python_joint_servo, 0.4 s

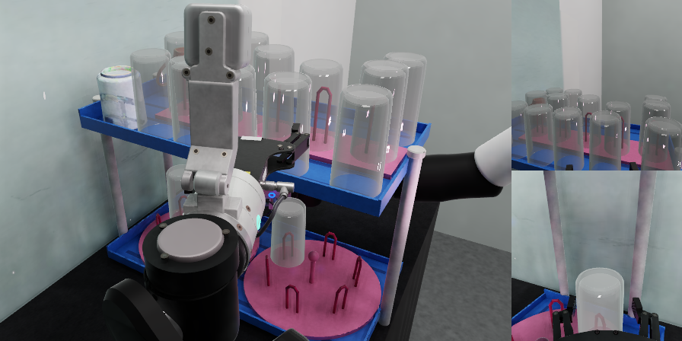R joints 38 6 -30 -42 25 -15 11, 716 -80 128, 91 41 0, 41 -91 0, 71. L joints 2 62 -20 -111 -69 27 -56, 397 181 421, 34 -94 0, -94 -34 0, 71. Camera 165 589 631, 44 -75 -49, -86 -50 0
right.servo_j([0.671, 0.104, -0.530, -0.724, 0.433, -0.254, 0.184])
right.gripper.move(0.071)
left.servo_j([0.033, 1.086, -0.356, -1.935, -1.196, 0.477, -0.978])
left.gripper.move(0.071)

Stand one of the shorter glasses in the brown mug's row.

right.servo_j([0.741, 0.058, -0.533, -0.597, 0.432, -0.293, 0.213])
right.gripper.move(0.072)
